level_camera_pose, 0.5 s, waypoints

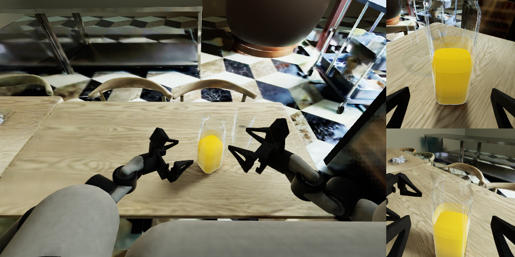R 135 409 351, -74 10 67, 67 1 74, 88. L -34 483 363, 82 25 51, 53 0 -85, 89. Base. Camera 638, 0 72 70, 100 0 0
R534602338426510567567501574088 L491621341582525551553500415089 B500500500

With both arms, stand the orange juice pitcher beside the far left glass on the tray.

R523603349426510567567501574090 L504624348582525551553500415089
